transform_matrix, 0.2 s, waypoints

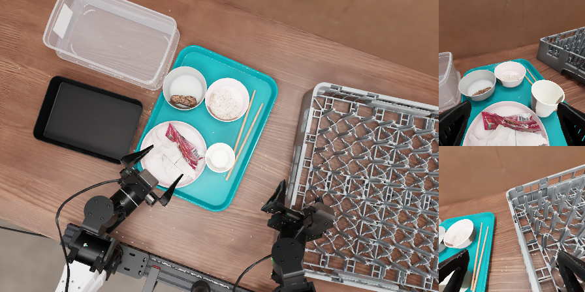R 324 -135 209, 89 4 -46, -8 -97 -23, 93. L 281 180 183, 88 -40 -26, -42 -91 -1, 93. Camera 318 55 1034, 5 2 -100, 34 -94 0
right matrix: 0.452 -0.077 0.889 0.324 -0.237 -0.971 0.036 -0.135 0.860 -0.227 -0.457 0.209; gripper: 0.093
left matrix: 0.236 -0.416 0.878 0.281 -0.118 -0.909 -0.399 0.180 0.964 -0.010 -0.264 0.183; gripper: 0.093

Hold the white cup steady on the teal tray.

right matrix: 0.588 -0.132 0.798 0.375 -0.242 -0.970 0.018 -0.078 0.772 -0.204 -0.602 0.231
left matrix: 0.166 -0.669 0.725 0.303 -0.215 -0.742 -0.635 0.145 0.962 -0.051 -0.267 0.178
